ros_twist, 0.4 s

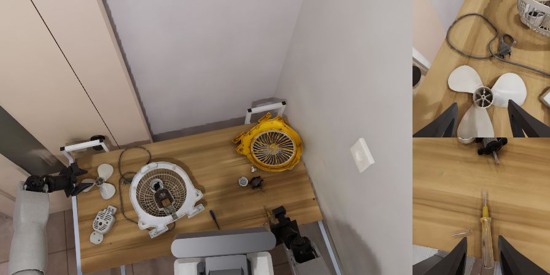R 314 -239 60, 61 21 -77, 32 -95 0, 34. L 536 477 97, 30 -68 -67, -92 -40 -1, 56. Camera 60 27 1429, 42 -2 -91, -8 -100 -1

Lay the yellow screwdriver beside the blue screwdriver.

right_twist: {linear: {x: -0.009, y: -0.015, z: 0.000}, angular: {x: -0.01, y: 0.00, z: 0.00}}
right_gripper: {position: 0.035}
left_twist: {linear: {x: 0.000, y: 0.000, z: 0.000}, angular: {x: 0.00, y: 0.00, z: 0.00}}
left_gripper: {position: 0.056}
